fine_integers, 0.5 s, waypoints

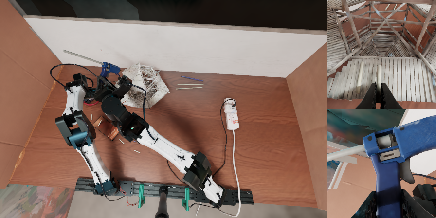R 390 268 411, 84 54 4, 24 -30 -92, 23. L 496 309 140, 39 -80 -46, -89 -45 1, 3. Camera 66 9 914, 40 3 -92, 7 -100 0
39034,26829,41111,-15642,4888,-10889,2328,49578,30885,14041,19571,-12005,11772,327

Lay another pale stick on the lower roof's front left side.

38946,26788,41315,-15657,4906,-10914,0,49843,30860,14599,19357,-11936,12049,0
